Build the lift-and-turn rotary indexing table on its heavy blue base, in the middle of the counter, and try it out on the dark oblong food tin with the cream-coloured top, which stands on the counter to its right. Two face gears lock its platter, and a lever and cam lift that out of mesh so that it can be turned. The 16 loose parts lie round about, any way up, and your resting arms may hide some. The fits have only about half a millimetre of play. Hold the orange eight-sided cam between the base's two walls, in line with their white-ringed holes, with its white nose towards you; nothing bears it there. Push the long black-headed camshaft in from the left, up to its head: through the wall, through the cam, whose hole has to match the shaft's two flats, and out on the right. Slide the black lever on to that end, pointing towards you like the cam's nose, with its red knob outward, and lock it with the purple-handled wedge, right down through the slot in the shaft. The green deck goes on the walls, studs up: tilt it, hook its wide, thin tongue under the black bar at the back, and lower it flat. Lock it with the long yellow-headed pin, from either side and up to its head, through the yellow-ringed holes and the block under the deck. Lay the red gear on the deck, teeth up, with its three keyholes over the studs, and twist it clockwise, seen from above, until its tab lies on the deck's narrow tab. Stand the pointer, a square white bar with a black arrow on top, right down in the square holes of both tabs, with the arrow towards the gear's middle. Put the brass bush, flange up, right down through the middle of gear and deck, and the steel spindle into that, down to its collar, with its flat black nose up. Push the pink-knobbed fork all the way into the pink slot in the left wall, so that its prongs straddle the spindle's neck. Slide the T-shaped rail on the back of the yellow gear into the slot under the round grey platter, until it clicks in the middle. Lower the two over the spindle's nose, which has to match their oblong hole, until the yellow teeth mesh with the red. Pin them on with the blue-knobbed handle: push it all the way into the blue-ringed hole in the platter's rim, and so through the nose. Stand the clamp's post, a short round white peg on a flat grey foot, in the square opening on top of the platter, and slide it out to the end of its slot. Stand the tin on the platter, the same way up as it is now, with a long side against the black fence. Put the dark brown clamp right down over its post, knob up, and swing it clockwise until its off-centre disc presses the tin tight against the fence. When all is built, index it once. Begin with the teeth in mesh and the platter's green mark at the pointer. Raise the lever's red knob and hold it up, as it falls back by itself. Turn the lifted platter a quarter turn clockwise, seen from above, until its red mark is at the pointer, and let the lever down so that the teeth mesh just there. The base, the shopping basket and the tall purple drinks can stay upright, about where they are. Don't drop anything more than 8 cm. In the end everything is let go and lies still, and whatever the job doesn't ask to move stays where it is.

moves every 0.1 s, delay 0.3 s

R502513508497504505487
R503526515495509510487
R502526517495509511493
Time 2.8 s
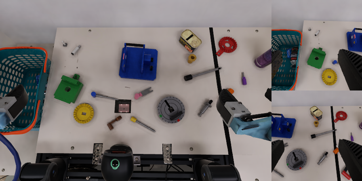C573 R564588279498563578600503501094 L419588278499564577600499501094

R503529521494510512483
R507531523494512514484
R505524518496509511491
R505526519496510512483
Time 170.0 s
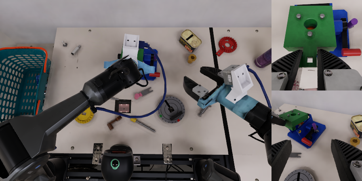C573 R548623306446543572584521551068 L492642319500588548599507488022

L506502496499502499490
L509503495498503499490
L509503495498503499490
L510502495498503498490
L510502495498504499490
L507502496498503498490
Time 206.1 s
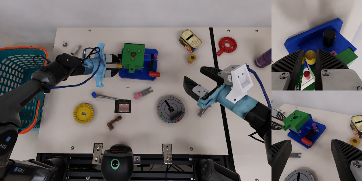C573 R548623306446543572584521551068 L479657325557574536512449585018

L498501501
L498501500
L501502501
L504503502
L504503502
L507502502
L509502502
L511503502
L513503502
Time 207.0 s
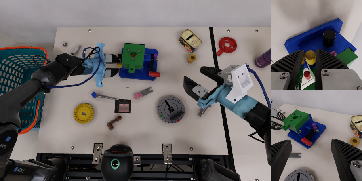C573 R548623306446543572584521551068 L479657325556574536512449585018

L514502502
L517502501
L500500500
L500500500500500500490
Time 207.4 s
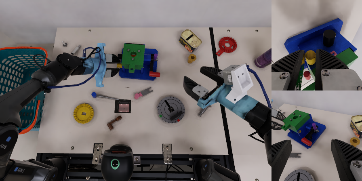C573 R548623306446543572584521551068 L480657325556575536512450586018

hold
L503500499
L503500499500500500514
L503500499500500500508
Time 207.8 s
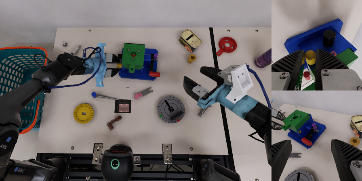C573 R548623306446543572584521551068 L480657325555575536512450586018

L503500499500500500506
L504496500
L504494500
L504495500
L503495500
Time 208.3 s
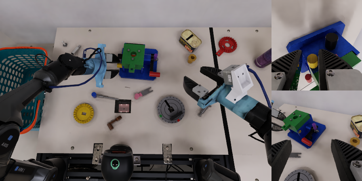C573 R548623306446543572584521551068 L479659325554576535513451586026

L503495500
L503496500
L503496500
L502496500
L500497501
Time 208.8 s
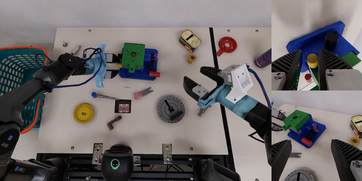C573 R548623306446543572584521551068 L479659325554576535513451586026

L500497501
hold
hold
hold
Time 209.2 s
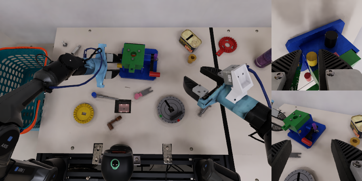C573 R548623306446543572584521551068 L480658325555576535513451586026

hold
R511507508494502499505 L493492495
R522513517487504498505 L486483489500502500500
R524515519486505498500 L485483486
R528518522485506497507 L484488485502506503500
R530519524485507496507 L486493485504508504500
R529517524486507496500 L487495486505510505500
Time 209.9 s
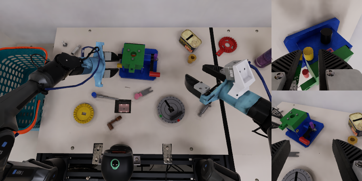C573 R551624309447548570584523548072 L478654324555574537511449585026

R530518524486508496507 L488496489506511505508
R531519525486509495506 L489496490508512505508
R532520525487509495500 L490496491508512505505
R534520526488510494507 L491496491509512505508
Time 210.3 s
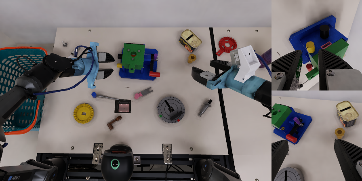C573 R560630317453560565588527538080 L474649321556574538518445581027

R535521527489510493507 L491496491509513505507
R535520527489511493500 L491496491509513505500
R536520528490512492500 L491496491509513505508
R537520528491512492500 L491496491510512505508
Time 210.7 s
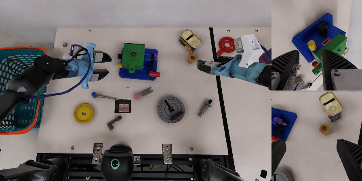C573 R569635325462571559592528526089 L471647319557573538531438572038

R537520529492513492500 L491496490510512505500
R527514520495509494500 L494498492507509503500
R527514520496509494500 L494498492507509503507
R530514523496510493500 L493498491508509503507
